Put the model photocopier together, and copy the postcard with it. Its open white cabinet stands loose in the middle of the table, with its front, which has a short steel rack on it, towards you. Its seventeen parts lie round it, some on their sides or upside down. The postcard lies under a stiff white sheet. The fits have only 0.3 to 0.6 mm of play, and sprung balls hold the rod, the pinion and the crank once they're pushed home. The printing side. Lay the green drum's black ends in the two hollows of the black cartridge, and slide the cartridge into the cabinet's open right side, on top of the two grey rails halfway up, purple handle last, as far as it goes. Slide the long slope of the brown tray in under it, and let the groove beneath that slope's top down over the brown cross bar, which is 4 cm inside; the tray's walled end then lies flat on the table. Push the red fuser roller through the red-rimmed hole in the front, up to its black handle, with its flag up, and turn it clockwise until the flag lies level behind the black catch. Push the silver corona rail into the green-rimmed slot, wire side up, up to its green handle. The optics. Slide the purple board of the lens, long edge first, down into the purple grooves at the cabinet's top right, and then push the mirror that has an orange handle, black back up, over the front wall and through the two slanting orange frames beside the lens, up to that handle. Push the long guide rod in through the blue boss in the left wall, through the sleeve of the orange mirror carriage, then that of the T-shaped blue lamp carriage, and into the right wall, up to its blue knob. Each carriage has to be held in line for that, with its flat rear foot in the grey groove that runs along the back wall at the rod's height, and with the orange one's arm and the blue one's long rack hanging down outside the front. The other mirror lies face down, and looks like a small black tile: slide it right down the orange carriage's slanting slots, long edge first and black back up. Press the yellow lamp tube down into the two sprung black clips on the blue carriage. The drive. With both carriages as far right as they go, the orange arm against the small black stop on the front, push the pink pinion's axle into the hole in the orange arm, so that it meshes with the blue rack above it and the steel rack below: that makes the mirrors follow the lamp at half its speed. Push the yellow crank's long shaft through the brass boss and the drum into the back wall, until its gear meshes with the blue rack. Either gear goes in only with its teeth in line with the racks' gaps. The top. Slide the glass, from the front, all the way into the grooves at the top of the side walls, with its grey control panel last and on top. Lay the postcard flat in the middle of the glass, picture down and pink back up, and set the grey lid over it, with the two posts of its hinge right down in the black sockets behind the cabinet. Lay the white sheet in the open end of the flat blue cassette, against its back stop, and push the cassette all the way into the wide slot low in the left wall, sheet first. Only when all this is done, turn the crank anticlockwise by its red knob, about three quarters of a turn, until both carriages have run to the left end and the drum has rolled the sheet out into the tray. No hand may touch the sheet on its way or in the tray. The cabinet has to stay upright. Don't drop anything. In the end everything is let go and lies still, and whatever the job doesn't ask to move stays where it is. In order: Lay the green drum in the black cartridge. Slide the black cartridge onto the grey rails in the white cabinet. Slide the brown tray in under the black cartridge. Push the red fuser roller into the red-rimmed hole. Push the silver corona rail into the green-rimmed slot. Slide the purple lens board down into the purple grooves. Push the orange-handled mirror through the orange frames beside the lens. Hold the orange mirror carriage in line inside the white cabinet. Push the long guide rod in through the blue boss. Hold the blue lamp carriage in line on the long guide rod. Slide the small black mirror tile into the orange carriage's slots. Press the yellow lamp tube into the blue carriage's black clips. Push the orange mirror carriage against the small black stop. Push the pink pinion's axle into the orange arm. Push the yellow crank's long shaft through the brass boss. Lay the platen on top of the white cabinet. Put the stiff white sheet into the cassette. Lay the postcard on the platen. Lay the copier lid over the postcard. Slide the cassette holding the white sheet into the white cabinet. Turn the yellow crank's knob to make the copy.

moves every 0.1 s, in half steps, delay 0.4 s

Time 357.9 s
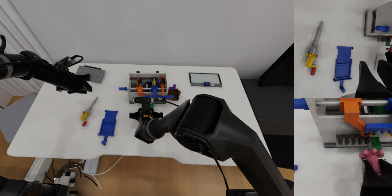C556 R498653336499564576600498502016 L437620338536590526592462506022

R501498512
R501498516
R501500512
R501502512
R501502512
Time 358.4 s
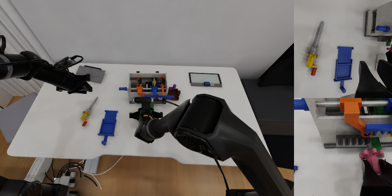C556 R498652337499564577600499502016 L437620338536590526592462505022

R501502512
R500502508
hold
hold
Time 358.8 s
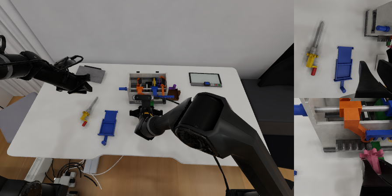C556 R498652339499564577600499502016 L437620338536590526592462505022

hold
hold
hold
hold
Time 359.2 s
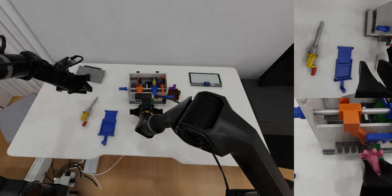C556 R498653340499565576600499502016 L437620338536590526592462505022

R498500502
R496498506
R498498510
R501498514
R505500516
R505500516
R505498516
R507494516
R507492516
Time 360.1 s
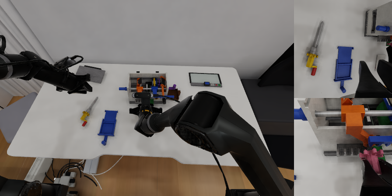C556 R497652341499565576600498503016 L437620338536590526592462505022

R509492516
R509490516
R509490516504504502490
R507492514
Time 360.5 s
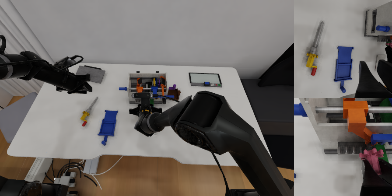C556 R497654341498566575600498504016 L437620338536590526592462505022

R507492514
R507492514
R507492514
R507492514
R507492514
R507492514
R507492514
R506492502
R506492494
R507492488
R507494488
R505494484
R501494478
R499494472
R496496468
R492498468
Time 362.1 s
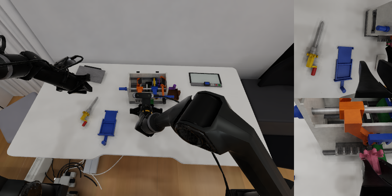C556 R498654341499565576600499501016 L437620338536590526592462505022

R491500470
R493500476
R493498478
R493498480
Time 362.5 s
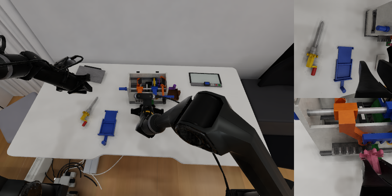C556 R499653340501564577600499500016 L437620338536590526592462505022

R493498480
R495500484
R498500490
R498498496
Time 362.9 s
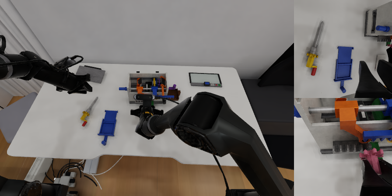C556 R499653339501564577600499500016 L437620338536590526592462505022

hold
hold
hold
hold
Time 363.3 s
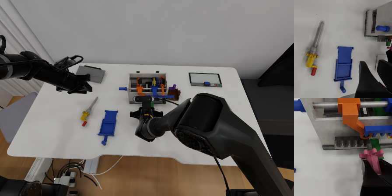C556 R498653337500565576600499502016 L437620338536590526592462505022

R500502506
R501502512
R499502518
R497502520
R499502516
R500506510
R500510506
R498508504
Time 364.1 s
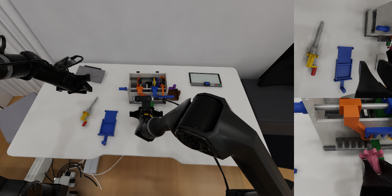C556 R498652338499564577600499502016 L437620338536590526592462505022

R498508504
R498510504
R500508504
R500506502
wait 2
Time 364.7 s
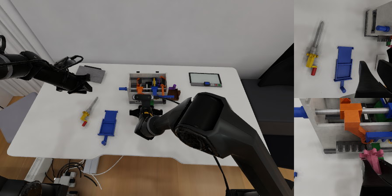C556 R497652339499564577600499502016 L437620338536590526592462505022

hold
hold
hold
R500500504
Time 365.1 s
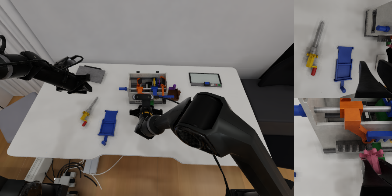C556 R497653340499564577600499502016 L437620338536590526592462505022

R502500510
R503498514
R503498516
R501498518
R501500516
R501500512
R500500506
hold
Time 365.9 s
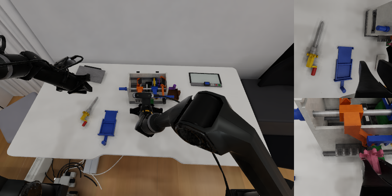C556 R498653342499564576600499502016 L437620338536590526592462505022

hold
R500498508
R501496512
R501496516
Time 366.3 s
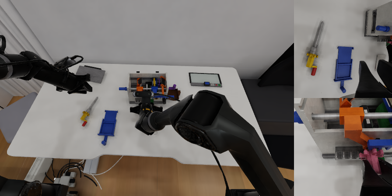C556 R498653343499564576600499502016 L437620338536590526592462505022

R499496518
R499496512
R500496508
R500496508
R500496508
R500496508
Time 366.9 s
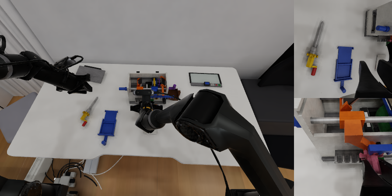C556 R498653345499565576600498502016 L437620338536590526592462505022

R500496508
R500496506
R500496506
R500496508
R500496508
R500496506
R500496508
R500496508
R500498504 L486528501492508506516
R500500502 L474554501487518515516
L478550501487518513508
R500500502500500500514 L474558501485520515500
R500500502500500500512 L470566501481522515500
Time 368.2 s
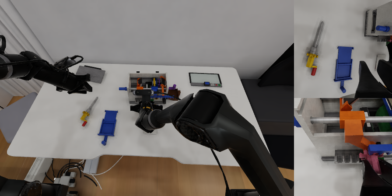C556 R498653345499565576600498502016 L436621338535590526593463505030

R500500502500500500509 L476554499482518511500
L474560497481520513500
L470568497479524517500
L476554499485518513500
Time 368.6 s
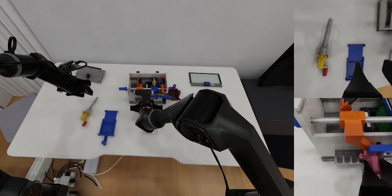C556 R498653345499565576600499502022 L432629339529594517596471498038

R501474482 L474558497483518515500
R502450464 L472566497479520515500
R504452466 L478554499483516513500
R522452467494496502500 L478556495481518513500
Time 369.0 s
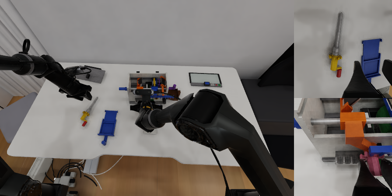C556 R498653346499565576600499502026 L427640339521598504597480487038

R547454468490492502500 L478560495479520515500
R547462470488492505500 L482554497481518513500
R557470481484492509500 L490534492486510509500
R567474485480492511500 L498516494492504504500
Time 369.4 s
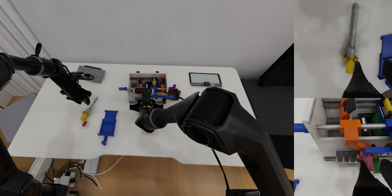C556 R498646343498565576600499503026 L422648340514599495597485479038

R577476486479490511500 L504506496
R553484487484492509500 L506504498
R553486487484494509500 L506504496
R563482485482496509500 L506504496
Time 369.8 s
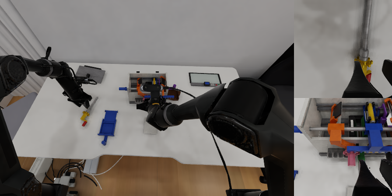C556 R508639339493571570600503507026 L419655340507599487595490472038

R575478482480496511500 L504504496
R555486485484498507500 L502502498
R555486485484498507500
R561484485484498505500
